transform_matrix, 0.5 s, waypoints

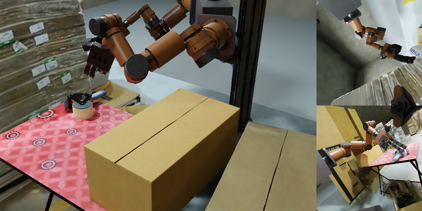R 647 -122 198, -9 100 -2, -32 -1 95, 150, tips -93 -45 167, -185 -207 111, -161 -230 107, -37 -90 42, -19 -109 35. L 675 207 249, 4 -99 17, -21 -17 -96, 151, tips -96 46 167, -185 209 111, -161 232 108, -37 91 42, -18 109 35. Base. Camera 350 2080 946, 0 -87 -49, -100 0 0
right matrix: -0.942 -0.325 -0.088 0.647 -0.088 -0.013 0.996 -0.122 -0.325 0.946 -0.016 0.198; gripper: 0.150; thumb: -0.093 -0.045 0.167; index: -0.185 -0.207 0.111; middle: -0.161 -0.230 0.107; ring: -0.037 -0.090 0.042; little: -0.019 -0.109 0.035
left matrix: -0.976 -0.214 0.044 0.675 -0.007 -0.171 -0.985 0.207 0.218 -0.962 0.165 0.249; gripper: 0.151; thumb: -0.096 0.046 0.167; index: -0.185 0.209 0.111; middle: -0.161 0.232 0.108; ring: -0.037 0.091 0.042; little: -0.018 0.109 0.035
base: 0.000 0.000 0.000

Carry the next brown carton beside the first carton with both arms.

right matrix: -0.941 -0.325 -0.088 0.647 -0.088 -0.015 0.996 -0.122 -0.325 0.946 -0.015 0.180; index: -0.186 -0.207 0.111; ring: -0.038 -0.091 0.042
left matrix: -0.976 -0.214 0.044 0.675 -0.007 -0.170 -0.985 0.207 0.218 -0.962 0.165 0.228; middle: -0.161 0.232 0.107; little: -0.019 0.109 0.034
